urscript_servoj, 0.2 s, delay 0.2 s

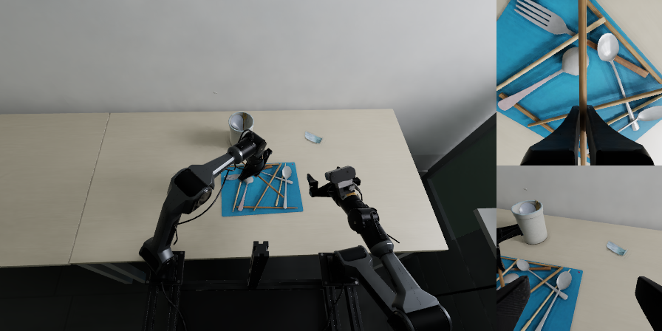R joints 13 42 -22 14 10 -16, 252 -233 245, 87 23 -44, 26 -97 1, 100. L joints -45 123 -102 -1 69 -89, 328 -11 108, 6 -6 -100, 72 -68 9, 5. Camera -188 39 1046, 51 -2 -86, 0 -100 2
servoj([0.2209, 0.7379, -0.3882, 0.2426, 0.1697, -0.2827]) # right
rq_move(0) # right
servoj([-0.7777, 2.1522, -1.7742, -0.0161, 1.1976, -1.5581]) # left
rq_move(241) # left

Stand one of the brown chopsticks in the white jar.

servoj([-0.7087, 2.0481, -1.7335, -0.0115, 1.0207, -1.2528]) # left
rq_move(255) # left
